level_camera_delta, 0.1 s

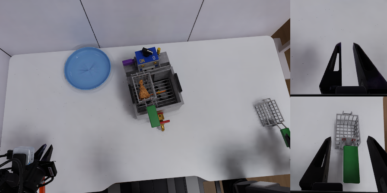R 512 711 63, -23 36 91, 96 -7 27, 49. L -304 658 17, 4 64 77, 100 0 -6, 17. Camera 837, 0 96 27, 100 0 0

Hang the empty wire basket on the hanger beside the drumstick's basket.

R512507496500502507501 L500500500500500500499
